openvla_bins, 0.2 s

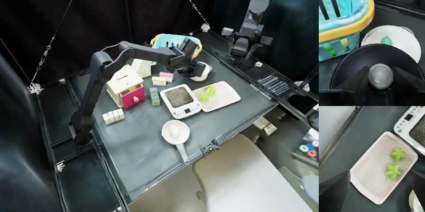R 331 -214 742, -21 89 40, -90 -34 28, 66. L 148 -203 893, 42 -13 90, 85 41 -34, 22. Camera 683, 0 -63 -78

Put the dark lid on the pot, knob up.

128 128 128 128 128 128 199 142 123 136 128 128 128 32
